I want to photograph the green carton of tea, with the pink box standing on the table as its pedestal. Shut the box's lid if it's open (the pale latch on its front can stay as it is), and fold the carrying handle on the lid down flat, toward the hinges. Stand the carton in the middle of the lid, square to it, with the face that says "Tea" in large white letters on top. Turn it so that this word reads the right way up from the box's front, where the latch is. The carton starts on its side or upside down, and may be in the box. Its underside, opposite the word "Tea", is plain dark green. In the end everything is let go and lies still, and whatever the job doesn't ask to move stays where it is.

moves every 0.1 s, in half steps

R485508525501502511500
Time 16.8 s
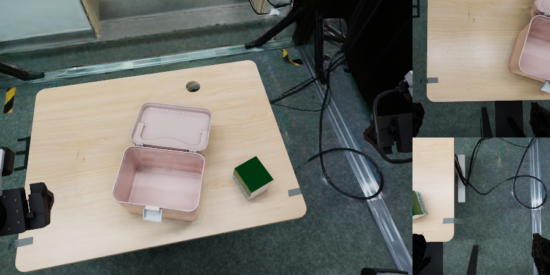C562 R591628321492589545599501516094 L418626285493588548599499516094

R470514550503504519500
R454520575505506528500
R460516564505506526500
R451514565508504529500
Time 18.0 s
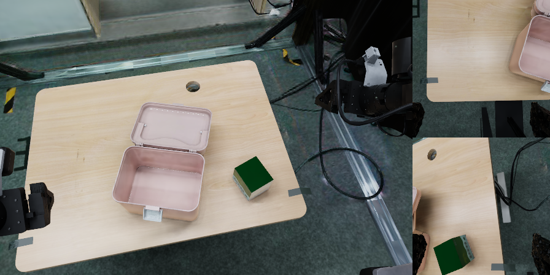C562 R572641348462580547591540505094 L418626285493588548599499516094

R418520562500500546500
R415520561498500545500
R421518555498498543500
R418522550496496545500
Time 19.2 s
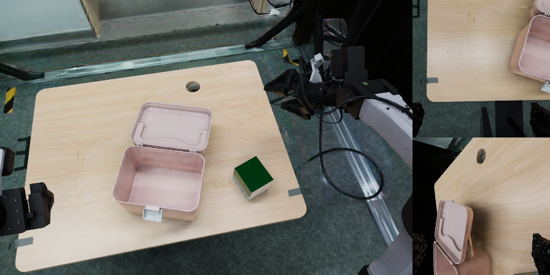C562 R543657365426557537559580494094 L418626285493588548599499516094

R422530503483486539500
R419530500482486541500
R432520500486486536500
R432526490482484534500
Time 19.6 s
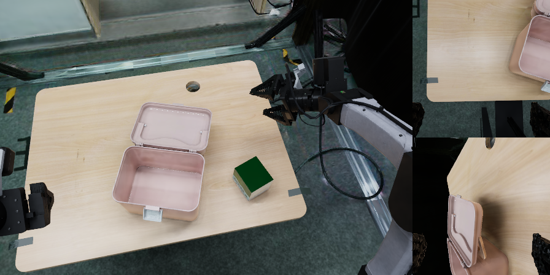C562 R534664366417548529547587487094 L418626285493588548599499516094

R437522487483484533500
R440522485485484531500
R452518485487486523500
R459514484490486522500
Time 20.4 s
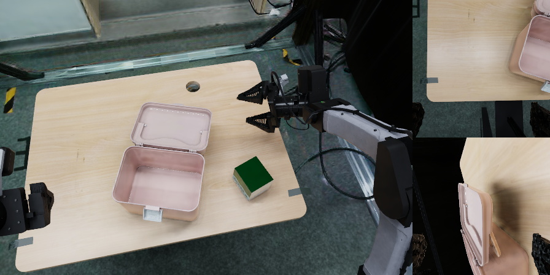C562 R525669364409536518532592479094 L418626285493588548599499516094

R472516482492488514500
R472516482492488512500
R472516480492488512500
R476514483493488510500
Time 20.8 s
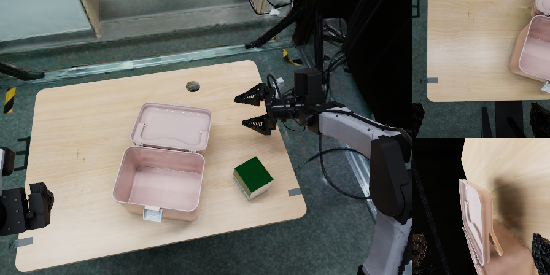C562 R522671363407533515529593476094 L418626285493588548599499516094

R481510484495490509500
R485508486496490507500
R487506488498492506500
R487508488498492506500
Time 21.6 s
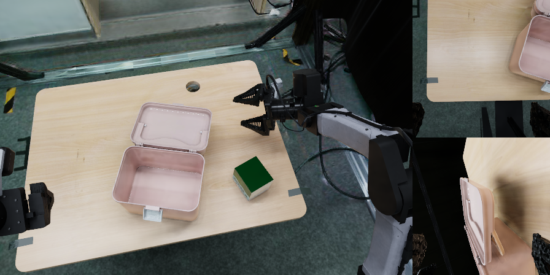C562 R522670363406532515528593476094 L418626285493588548599499516094

R487512486496492505500
R487512486497492503500
R487510486497492503500
R487510486497492503500
R487510486497492503500
R487510486497492503500
R487510486497492503500
R489510489497492503500
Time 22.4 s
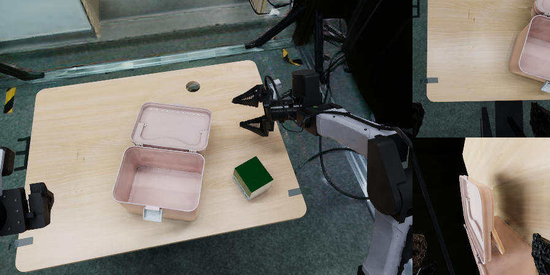C562 R521671362406531513528593475094 L418626285493588548599499516094

R494508492499494504500
R499502498
hold
hold
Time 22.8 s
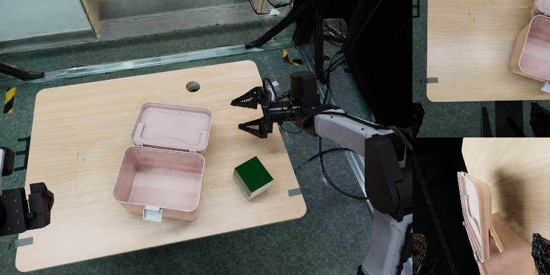C562 R520672361405531511527593475094 L418626285493588548599499516094

hold
hold
hold
hold
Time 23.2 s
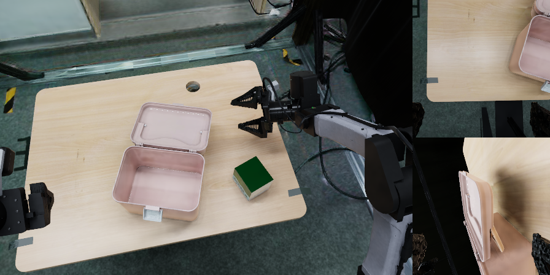C562 R520672361405530511527593476094 L418626285493588548599499516094

hold
hold
hold
R485516500503502513474
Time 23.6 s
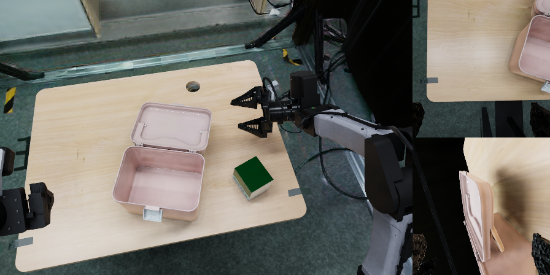C562 R520672361405530511527593476094 L418626285493588548599499516094

R468528502505502526474
R456536502505502535486
R443524505509500542500
R433494510515500542500
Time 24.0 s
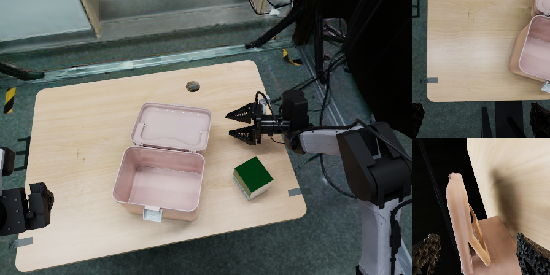C562 R514685360402517511513595473069 L418626285493588548599499516094

R432470514520502539500
R449454513519502530500
R452442522519506522500
R456438531517508515500
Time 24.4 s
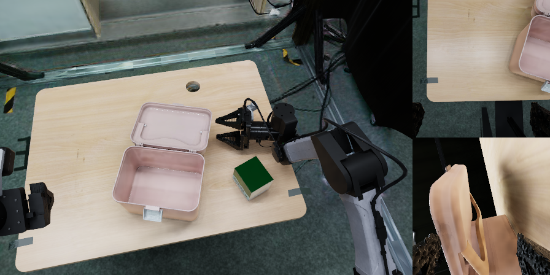C562 R507685358400505508503597476069 L418626285493588548599499516094

R457448534514510510500
R467466530509510507500
R472480527505512504500
R476484528503512503500
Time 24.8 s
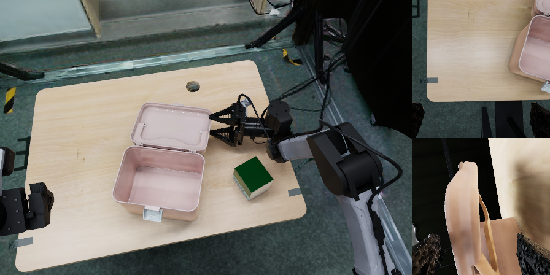C562 R502682359400502507501598480069 L418626285493588548599499516094

R475482530503512503500
R473482530503512503500
R471484529501512502500
R474486528499512502500
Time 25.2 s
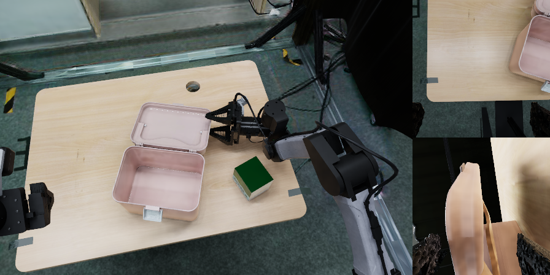C562 R499682360400501507500598482069 L418626285493588548599499516094

R476488528499512502500
R482488526498512501500
R488490528498512501500
R491490526498512501500
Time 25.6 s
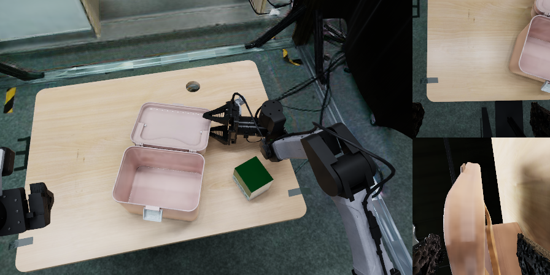C562 R498681360400501508500598482069 L418626285493588548599499516094

R491490526498512499500
R491488526498512499500
R491488526498512499500
R491488526500512500500
R491488525499512502500
R491486525499510502500
R491486525499510502500
R491486525500510500500
R491486525500510500500
R491486525500510500500
R491486525500510500500
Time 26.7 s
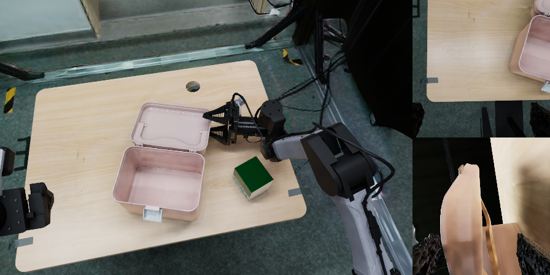C562 R498682360400502508500598481069 L418626285493588548599499516094

R491486525500510500500
R492488521500510500500
R494494513500508500500
R496496507
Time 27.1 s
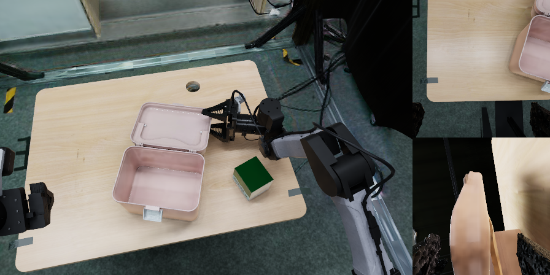C562 R497681363401502512499598481069 L418626285493588548599499516094

R499496504
R499494504
R499494502
R499494502
R499494502
R499494502
R499494502
R499494502502500501495
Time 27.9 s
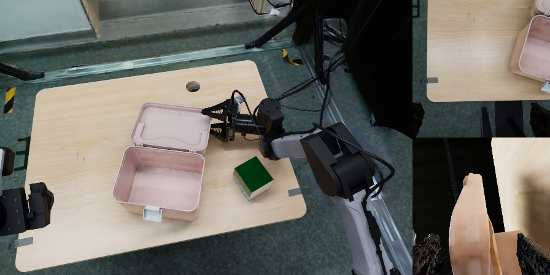C562 R497681363401502512499598480068 L418626285493588548599499516094

R499494502502500501495
R499494502502500501490
R499494502502500501490
R499494502502500501490
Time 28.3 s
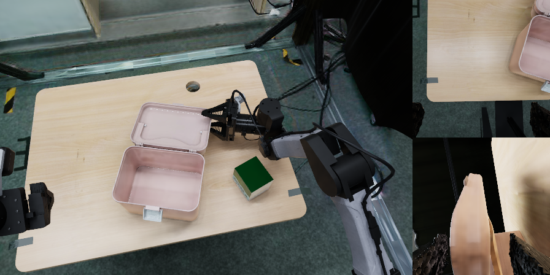C562 R497681363401502513499598480055 L418626285493588548599499516094

R500494500502500501490
R500496500502500501490
R500496500502500501490
R500496500502500501490
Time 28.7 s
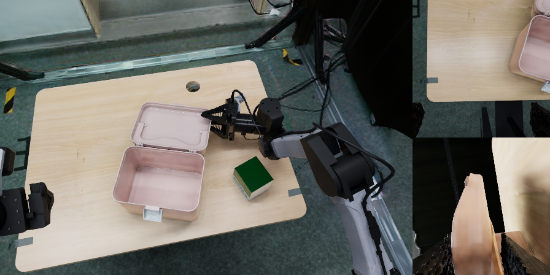C562 R497681363401502513499598481040 L418626285493588548599499516094

R500496500502500501490
R500496500502500501490
R500496500502500501490
R500498500502500501490
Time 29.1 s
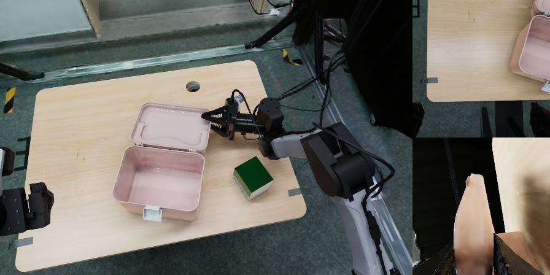C562 R497680363401502513499598481026 L418626285493588548599499516094

R501498498500500500490
R501500498500500500490
R501500498499500502495
R501498498498500501495
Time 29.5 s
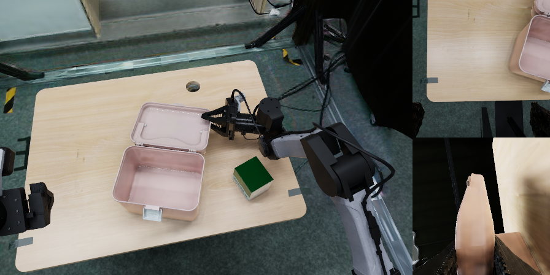C562 R497680363401502513499598482025 L418626285493588548599499516094

R501498498498500501495
R501498498498500501505
R502480501513500499500
R501462504530500496500
R501446504545500496500
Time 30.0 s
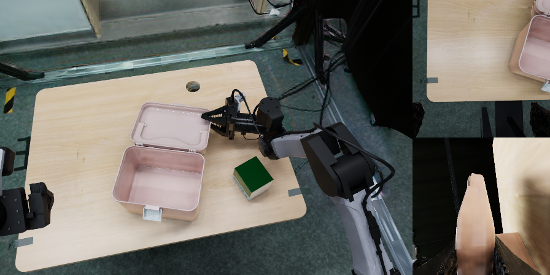C562 R497680364401502513500599486024 L418626285493588548599499516094

R501428504558500493500
R502418501567500491500
R503412497573500491500
R502412492573500491500
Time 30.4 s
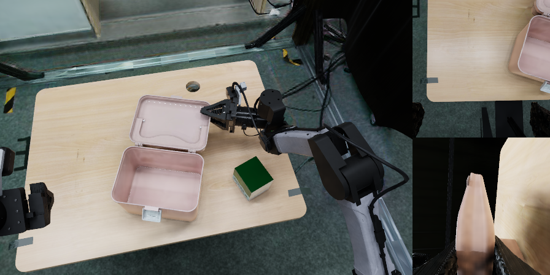C562 R496672364401503513504599510024 L418626285493588548599499516094

R502414486572500493500
R501418480572500493500
R501420473571500493500
R501422467571500491500
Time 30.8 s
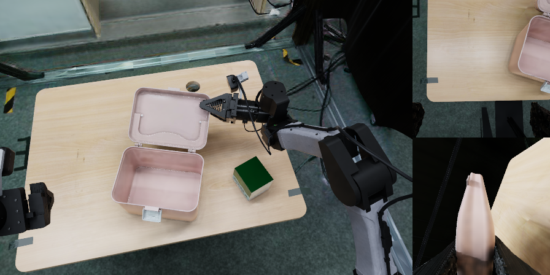C562 R496664363401503513508593535024 L418626285493588548599499516094

R500426463571500491500
R498432456569500490500
R497436451569500492500
R498442448567500491500
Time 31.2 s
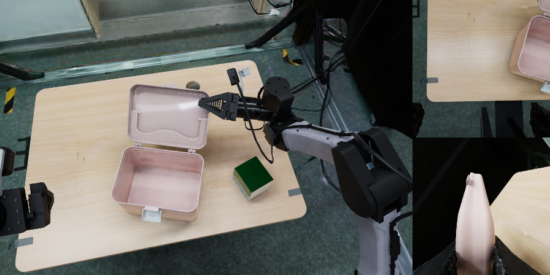C562 R495654358401503515512575565024 L418626285493588548599499516094

R497448445567500491500
R496452441567500490500
R494458438565500489500
R493464436565500489500
